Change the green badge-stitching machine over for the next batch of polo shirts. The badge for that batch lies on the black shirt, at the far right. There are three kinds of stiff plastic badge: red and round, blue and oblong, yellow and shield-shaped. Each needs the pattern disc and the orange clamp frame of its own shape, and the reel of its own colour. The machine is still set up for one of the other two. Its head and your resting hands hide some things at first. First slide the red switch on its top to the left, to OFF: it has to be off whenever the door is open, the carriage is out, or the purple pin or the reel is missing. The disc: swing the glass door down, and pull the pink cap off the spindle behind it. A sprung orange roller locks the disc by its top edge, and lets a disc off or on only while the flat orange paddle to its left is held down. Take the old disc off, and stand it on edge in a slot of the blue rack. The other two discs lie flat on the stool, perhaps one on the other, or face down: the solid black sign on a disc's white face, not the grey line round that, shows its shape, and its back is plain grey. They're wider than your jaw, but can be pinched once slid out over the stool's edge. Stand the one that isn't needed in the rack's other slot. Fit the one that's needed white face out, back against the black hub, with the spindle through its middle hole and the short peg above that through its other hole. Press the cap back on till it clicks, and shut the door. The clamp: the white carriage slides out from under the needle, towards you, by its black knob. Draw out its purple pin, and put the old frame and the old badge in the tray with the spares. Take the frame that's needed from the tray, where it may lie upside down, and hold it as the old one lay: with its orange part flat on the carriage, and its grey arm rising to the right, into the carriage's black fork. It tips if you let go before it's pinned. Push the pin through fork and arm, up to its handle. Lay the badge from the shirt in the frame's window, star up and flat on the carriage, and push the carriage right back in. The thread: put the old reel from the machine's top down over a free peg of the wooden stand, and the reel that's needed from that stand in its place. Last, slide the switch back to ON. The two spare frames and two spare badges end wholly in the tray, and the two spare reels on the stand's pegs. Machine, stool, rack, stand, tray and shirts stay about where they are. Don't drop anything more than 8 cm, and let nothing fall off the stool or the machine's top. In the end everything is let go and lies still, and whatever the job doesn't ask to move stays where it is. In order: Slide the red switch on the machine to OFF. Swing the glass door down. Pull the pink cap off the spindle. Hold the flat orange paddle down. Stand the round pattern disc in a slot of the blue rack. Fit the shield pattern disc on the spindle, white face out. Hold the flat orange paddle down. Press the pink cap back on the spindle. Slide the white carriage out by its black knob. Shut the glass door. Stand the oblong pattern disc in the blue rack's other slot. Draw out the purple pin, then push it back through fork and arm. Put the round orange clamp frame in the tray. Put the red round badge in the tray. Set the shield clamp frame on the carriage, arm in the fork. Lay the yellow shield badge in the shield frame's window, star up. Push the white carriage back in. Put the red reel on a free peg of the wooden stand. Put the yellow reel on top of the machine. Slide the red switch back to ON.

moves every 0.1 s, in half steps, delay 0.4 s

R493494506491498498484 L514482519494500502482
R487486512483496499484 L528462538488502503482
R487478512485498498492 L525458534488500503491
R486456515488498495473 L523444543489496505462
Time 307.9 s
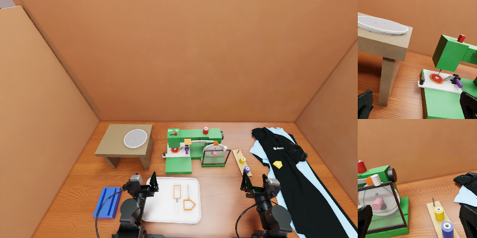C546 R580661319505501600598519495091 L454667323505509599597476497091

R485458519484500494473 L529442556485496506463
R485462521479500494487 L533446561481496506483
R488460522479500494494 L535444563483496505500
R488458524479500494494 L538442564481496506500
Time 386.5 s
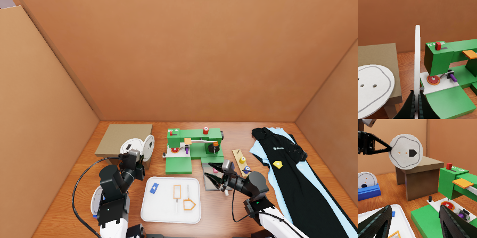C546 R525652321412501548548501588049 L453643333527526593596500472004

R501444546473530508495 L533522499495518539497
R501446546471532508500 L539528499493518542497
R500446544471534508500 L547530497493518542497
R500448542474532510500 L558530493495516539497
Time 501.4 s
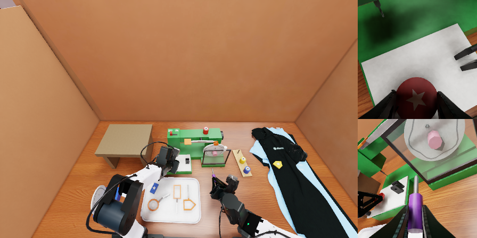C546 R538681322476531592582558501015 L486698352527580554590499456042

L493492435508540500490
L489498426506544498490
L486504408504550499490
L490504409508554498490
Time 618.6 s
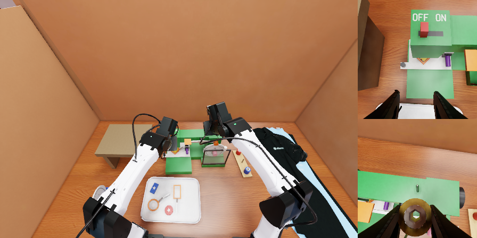C546 R534635372489571569599501515030 L480649353499582557600500500036

R504556536486498496490
R505558524486498496490
R505560517486498496490
R505564517486498496490
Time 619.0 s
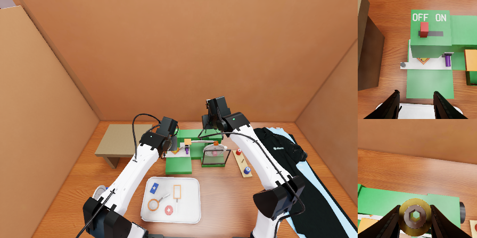C546 R533633378488569571599502514030 L480649353499582557600500500036

R505570517486498496490
R507572517486498494490
R505578511486498494490
R502576508488498495490
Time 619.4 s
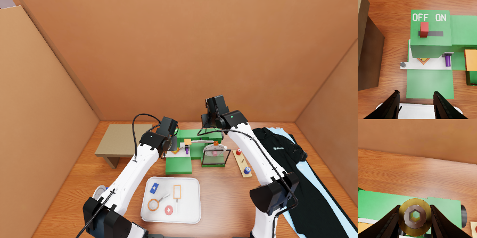C546 R532634380488570571599502514030 L480649353499582557600500500036

R505572503486498494490
R506556498486498496490
R506542498488498495490
R506542498488498495490
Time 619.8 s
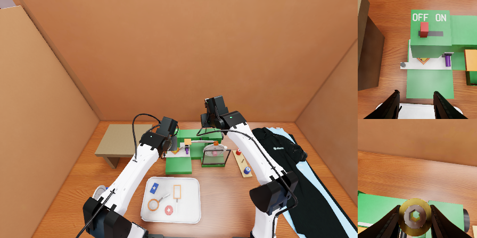C546 R532635382488569572599502515030 L480649353499582557600500500036

R506542498491498496490
R506542498491498496490
R506538498491498496490
R506520500495500497490
R505514503
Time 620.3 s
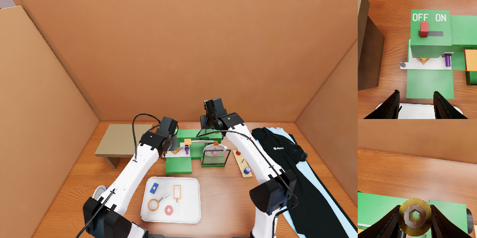C546 R532639382488570571599502515031 L480649353499582557600500500036

R505514503
R502512501
R502512501
R501510502
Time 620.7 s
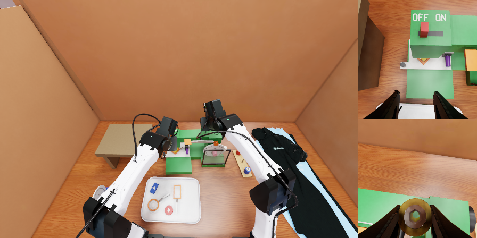C546 R532642381488572569599501515031 L480649353499582557600500500036

R501506502
R501504502
R501504502
R501504502
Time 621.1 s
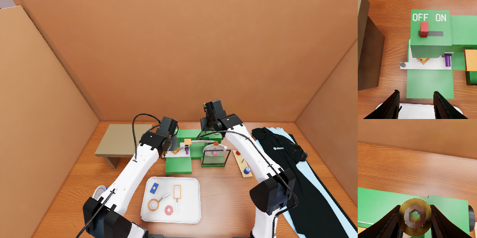C546 R532642381489572568599501515031 L480649353499582557600500500036

R501504502
hold
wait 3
R502500501
R505500503
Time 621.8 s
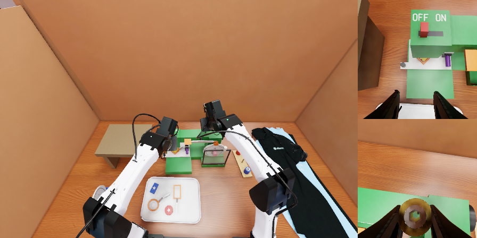C546 R532643382489573568599501515031 L480649353499582557600500500036

R503500503
hold
hold
hold
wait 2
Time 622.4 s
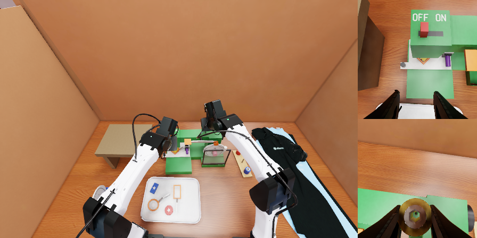C546 R533643382490573568599501515031 L480649353499582557600500500036

R497516505496498499490
R496532507493498498490
R496532507493498498490
R495524506
R496520507496500499490
R498518507
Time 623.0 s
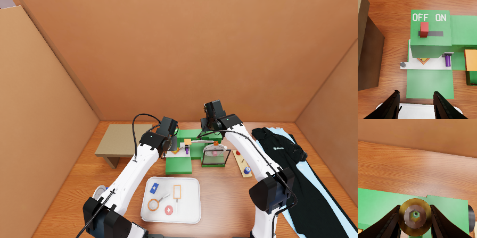C546 R533645382490574567599500515031 L480649353499582557600500500036

R498516507
R498504507
R498496507
R497502503505500503490
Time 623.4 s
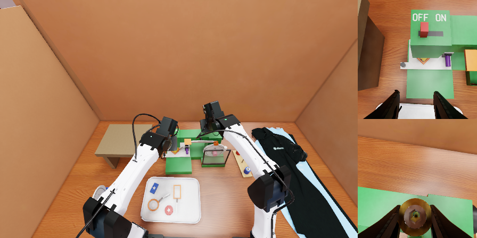C546 R533648383490576565599499515031 L480649353499582557600500500036

R497506497509500504490
R499514496509500504490
R497512497507500502490
R497508497
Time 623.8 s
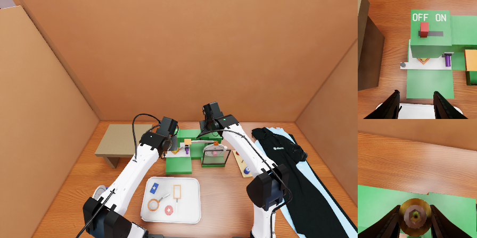C546 R533650383491577563599499515031 L480649353499582557600500500036

R497504497
R497502497507500502490
R497498497507500502490
R497494497505500503490
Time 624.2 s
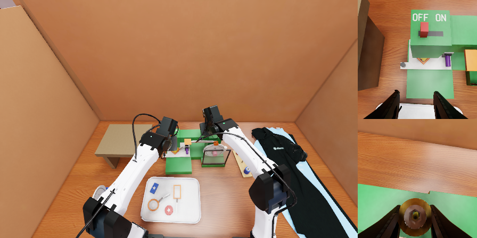C546 R533654382490576565599499515031 L480649353499582557600500500036

R497494497
R497494497
R497494497
R497494497
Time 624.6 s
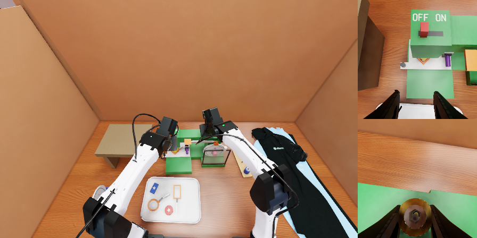C546 R533656382490575565599500515031 L480649353499582557600500500036

R497494497
R497494497
R497494497
R497494497
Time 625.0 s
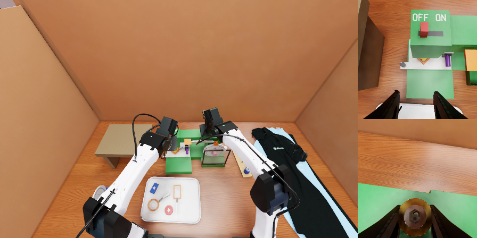C546 R533656382490575566599500515031 L480649353499582557600500500036

R497494497
R499494498
R501494498
R499496498
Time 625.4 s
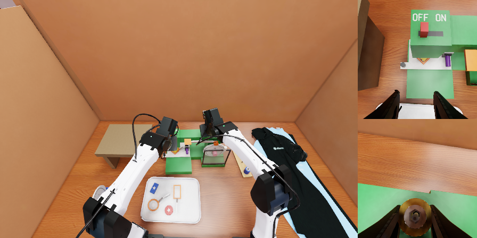C546 R533656382490574566599500515031 L480649353499582557600500500036

R499496498
R501496498
R501496498
R501496498
R502494499500502500522 L500498529
R502496499500502500522 L501498560499498498500
R502488479500500500514 L506498586
R505482459 L506506592
R502480458 L506508569
R502474456 L504506551
